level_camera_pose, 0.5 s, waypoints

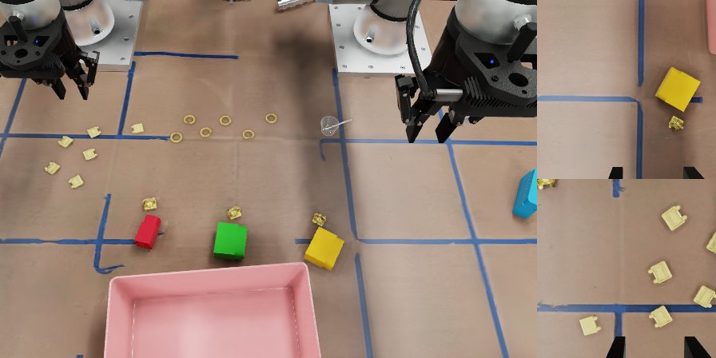R -313 626 521, 0 100 0, -100 0 -3, 36. L 234 458 335, -1 100 -6, -100 -1 -4, 36. Camera 804, 5 87 49, 100 -6 0
R422657380500600500400500497036 L558615334499600494400499496036

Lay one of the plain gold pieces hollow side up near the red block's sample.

R421659381500600500400500494036
